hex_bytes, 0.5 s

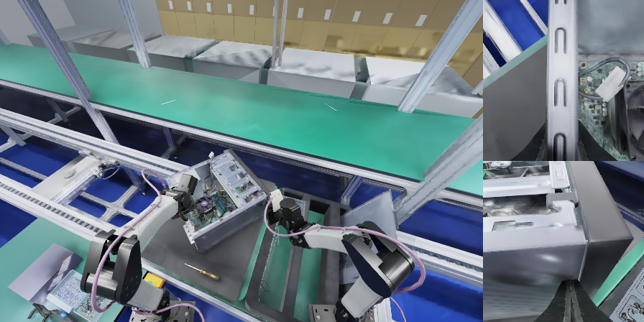R 124 752 471, -39 46 80, 90 -1 44, 0. L -259 734 439, -30 87 40, 83 3 55, 13. Camera 872, 0 71 70, 100 0 0

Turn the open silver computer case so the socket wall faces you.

60799B76972065187EFFF4C38538AB8F9660830FFF
